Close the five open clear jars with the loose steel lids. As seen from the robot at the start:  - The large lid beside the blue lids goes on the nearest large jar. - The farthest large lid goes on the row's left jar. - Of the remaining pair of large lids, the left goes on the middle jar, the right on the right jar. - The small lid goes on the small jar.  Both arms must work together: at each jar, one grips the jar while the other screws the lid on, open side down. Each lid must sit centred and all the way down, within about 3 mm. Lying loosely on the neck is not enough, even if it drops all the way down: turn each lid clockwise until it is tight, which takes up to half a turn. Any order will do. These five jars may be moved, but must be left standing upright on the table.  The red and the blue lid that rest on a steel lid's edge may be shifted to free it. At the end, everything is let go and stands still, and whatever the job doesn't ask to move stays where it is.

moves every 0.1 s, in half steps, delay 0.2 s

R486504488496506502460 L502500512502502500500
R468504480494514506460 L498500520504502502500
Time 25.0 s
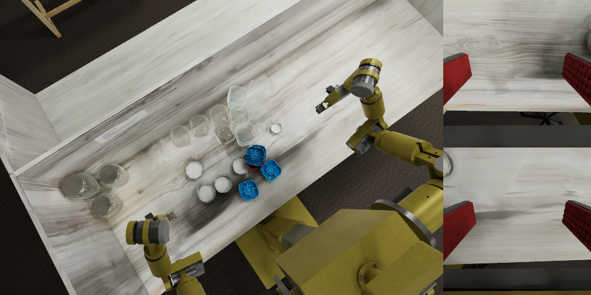C578 R617774358500600501584500555084e651745326 L443776230500600498581501558085e458746189

R438508456486526510460 L500500544506504504500
R414512438480538514471 L504500562510506506500
R400516428478542516490e442514452 L506500570512508508500
R398516424476542516500e452516450 L506500574512508508500e492488510
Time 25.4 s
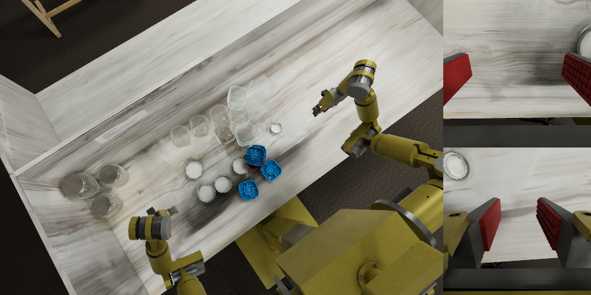C578 R606776349493599492592509537027e644747320 L444776240498600504583499556084e458745191

R398516424476542516500 L506498576512508506500e492486512
R396516424476544516500 L504498574512510506500
R398516424476544516500 L504500576512510508500
R398516422476544516500e486526438 L504500576512508508500
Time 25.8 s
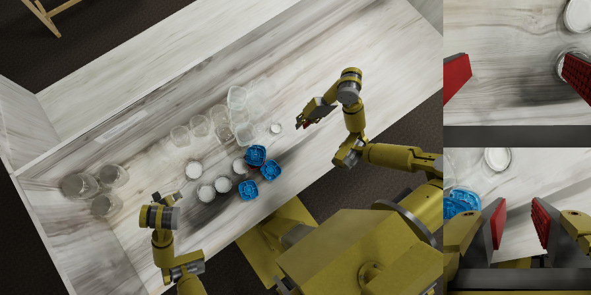C578 R585780333477595479597524502027e634751308 L446775257495599514587497549084e458743194

R396516424476544516500e500530440 L504500576512508506500
R400518428476542516500 L504500576512508506500
R392518436476544516500 L504500576512508508500
R386516444476546516500e508524436 L504500576512508508500
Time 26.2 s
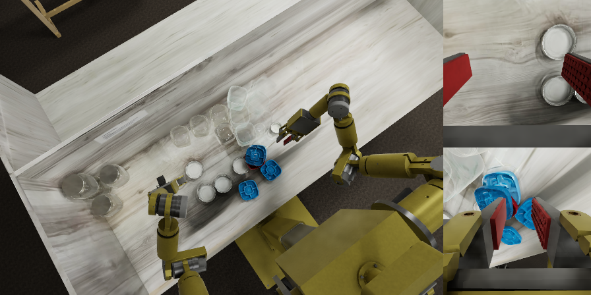C578 R566784319462588473590530469027e630756295 L448775273492597523590497544084e460741198

R382516458476544516500e526526464 L504500576510508508500
R384520472476542514500 L504498576512510506500
R382520480476544514500 L504498578512510506500
R378516483476544516500e518514480 L502502576512508508500
